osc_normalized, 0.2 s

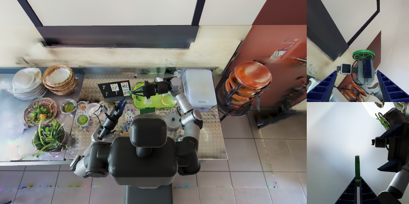R 423 79 336, -15 99 1, -60 -8 -80, 7. L 395 140 282, 63 -51 58, -76 -24 61, 72. Camera -162 -31 1309, 47 -2 -88, -1 -100 2

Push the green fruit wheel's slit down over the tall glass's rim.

[0.015, 0.010, -0.013, 0.030, 0.015, -0.016, 0.99, 0.015, -0.009, 0.013, -0.004, -0.003, 0.001, -0.40]
